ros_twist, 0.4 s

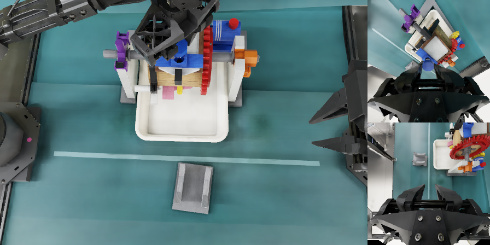R -19 -219 254, 1 57 -82, 100 0 0, 32. L 129 26 270, 8 0 -100, 69 -72 5, 33. Camera -176 0 785, 30 2 -95, 3 -100 -1

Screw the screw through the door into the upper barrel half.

right_twist: {linear: {x: 0.000, y: 0.000, z: 0.000}, angular: {x: 0.00, y: 0.00, z: 0.00}}
right_gripper: {position: 0.033}
left_twist: {linear: {x: 0.003, y: 0.000, z: -0.021}, angular: {x: 0.00, y: 0.00, z: 0.00}}
left_gripper: {position: 0.022}
